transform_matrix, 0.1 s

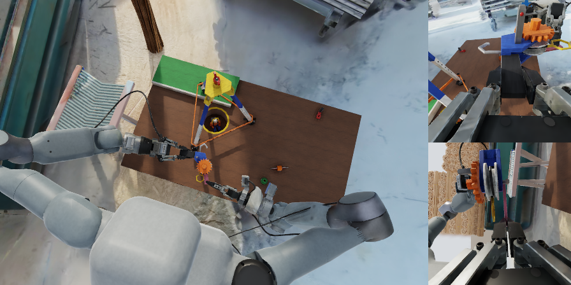R 230 -25 387, 11 99 -3, 14 -5 -99, 3. L 308 71 408, 18 -93 -31, -98 -15 -14, 24. Camera 115 -83 1541, 23 7 -97, 30 -95 0
right matrix: 0.984 0.142 0.107 0.230 -0.101 -0.046 0.994 -0.025 0.146 -0.989 -0.031 0.387; gripper: 0.003
left matrix: -0.085 -0.980 0.183 0.308 -0.329 -0.145 -0.933 0.071 0.941 -0.139 -0.310 0.408; gripper: 0.024

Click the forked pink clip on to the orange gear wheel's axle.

right matrix: 0.984 0.145 0.105 0.236 -0.099 -0.047 0.994 -0.024 0.149 -0.988 -0.032 0.387; gripper: 0.000
left matrix: -0.085 -0.979 0.183 0.308 -0.330 -0.145 -0.933 0.071 0.940 -0.139 -0.311 0.408; gripper: 0.000
